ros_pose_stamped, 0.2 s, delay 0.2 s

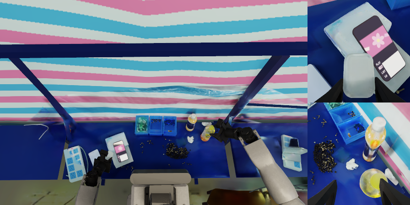R 473 -331 255, 38 62 -68, 86 -51 1, 56. L 352 308 98, 67 -21 -71, -30 -95 0, 41. Camera 63 20 1421, 46 0 -89, -1 -100 0
right_pose: {position: {x: 0.4726, y: -0.3306, z: 0.2552}, orientation: {x: -0.797, y: -0.455, z: -0.347, w: 0.194}}
right_gripper: {position: 0.0561}
left_pose: {position: {x: 0.3522, y: 0.3078, z: 0.0982}, orientation: {x: 0.915, y: -0.140, z: 0.375, w: 0.057}}
left_gripper: {position: 0.0408}

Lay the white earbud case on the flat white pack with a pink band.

right_pose: {position: {x: 0.4805, y: -0.3557, z: 0.2522}, orientation: {x: -0.810, y: -0.441, z: -0.341, w: 0.182}}
right_gripper: {position: 0.0556}
left_pose: {position: {x: 0.3390, y: 0.3628, z: 0.0871}, orientation: {x: 0.924, y: 0.007, z: 0.382, w: -0.005}}
left_gripper: {position: 0.0303}
